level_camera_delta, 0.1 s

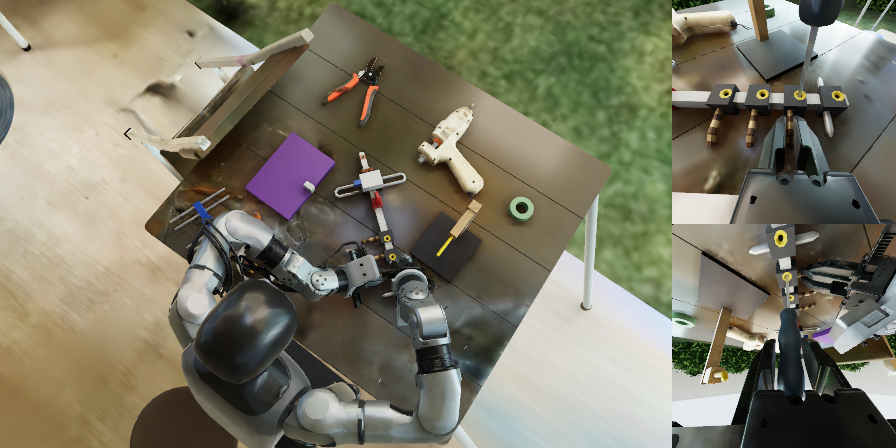R 121 1106 259, -3 80 60, -100 -1 -3, 27. L 89 1222 258, 83 51 21, 25 0 -97, 8. Camera 1237, -1 96 29, 100 1 0

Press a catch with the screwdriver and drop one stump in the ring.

R499512493495500500473 L488502496500500501492
